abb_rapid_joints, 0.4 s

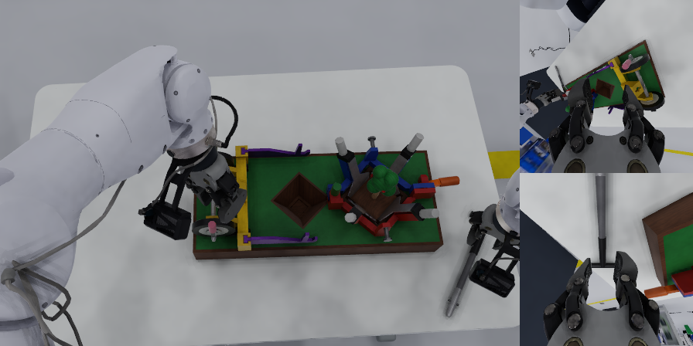R joints 26 -58 -84 -93 -91 -19 -18, 386 -374 63, 1 0 -100, 54 84 1, 36. L joints -29 -79 60 -70 111 16 73, 423 117 232, -36 -20 -91, 51 77 -37, 50. Camera 139 72 1019, 39 -2 -92, -6 -100 0
T_ROB_R: MoveAbsJ [25.8,-58.4,-84.1,-92.9,-90.6,-18.7,-17.6], vmax, fine, tool0;
T_ROB_R: g_MoveTo 35.7;
T_ROB_L: MoveAbsJ [-28.5,-78.9,59.6,-69.8,111.2,16.3,72.7], vmax, fine, tool0;
T_ROB_L: g_MoveTo 50.5;

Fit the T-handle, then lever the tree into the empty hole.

T_ROB_R: MoveAbsJ [25.0,-58.9,-84.4,-92.4,-90.3,-18.3,-17.3], vmax, fine, tool0;
T_ROB_R: g_MoveTo 36.5;
T_ROB_L: MoveAbsJ [-27.7,-73.9,59.5,-70.0,101.0,8.4,75.6], vmax, fine, tool0;
T_ROB_L: g_MoveTo 51.0;
